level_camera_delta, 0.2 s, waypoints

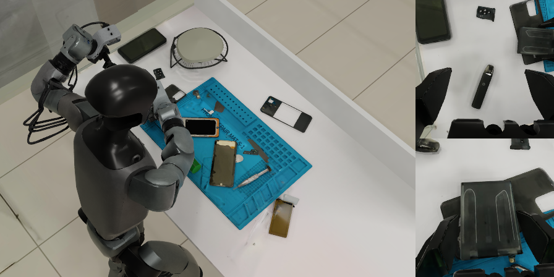R -158 1265 912, -30 70 65, 90 -1 43, 63. L -285 1140 990, 44 86 25, 48 0 -88, 82. Camera 1284, 0 85 53, 100 0 0

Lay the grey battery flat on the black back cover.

R497500502501501502486 L500501499501500500500
